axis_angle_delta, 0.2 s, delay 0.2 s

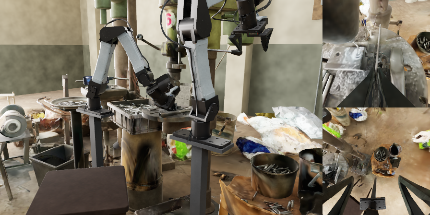R 271 -357 485, 50 -1 -87, -3 -100 0, 98. L 265 25 182, 78 -4 -63, -10 -99 -6, 10. Camera -733 -772 486, 73 64 -22, 66 -75 0

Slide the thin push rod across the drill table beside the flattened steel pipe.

right position: 0.0 0.0 0.0
left position: 0.0 0.0 0.3; rotation: -0.50 -0.87 0.01 0.4; gripper: 1.0
